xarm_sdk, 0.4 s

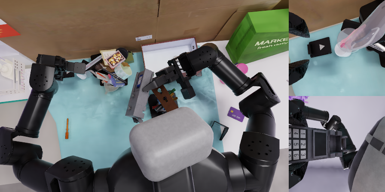R 275 49 378, -43 83 36, -10 -44 89, 72. L 478 416 95, 16 16 -97, -96 24 -12, 51. Camera 139 44 1116, 16 -2 -99, -12 -99 0
right.set_servo_cartesian([274.9, 48.6, 377.7, 68.1, 15.7, -159.0])
right.set_gripper_position(663)
left.set_servo_cartesian([478.1, 415.7, 94.9, -173.1, 11.3, -102.4])
left.set_gripper_position(474)

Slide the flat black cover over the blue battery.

right.set_servo_cartesian([275.1, 48.6, 377.9, 68.1, 15.6, -159.0])
right.set_gripper_position(288)
left.set_servo_cartesian([498.5, 453.7, 56.4, -180.2, 14.9, -90.1])
left.set_gripper_position(485)
